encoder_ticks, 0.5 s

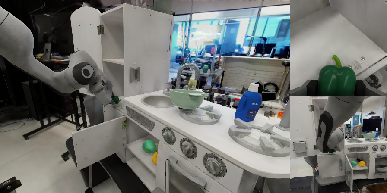R joints 58 72 -45 -81 26 156 115, 724 275 220, 49 -25 -84, -69 -70 -19, 43. Camera 245 -278 484, 77 55 -32, 59 -81 3
2710,2866,1540,1129,2340,3820,3359,43

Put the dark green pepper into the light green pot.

2799,2617,1538,758,2291,3845,3173,39
